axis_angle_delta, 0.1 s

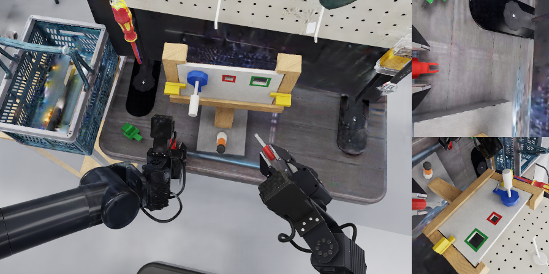R 419 -36 273, 74 45 -50, 66 -62 42, 14. L 471 186 23, 63 7 -77, 11 -99 0, 42. Camera 231 46 857, 32 7 -94, 21 -98 0

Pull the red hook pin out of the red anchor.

right position: 0.7 -0.6 0.3; rotation: 0.78 0.30 -0.55 9.2; gripper: 0.0
left position: -0.8 -0.2 0.3; rotation: 0.09 -1.00 -0.01 7.0; gripper: 4.2
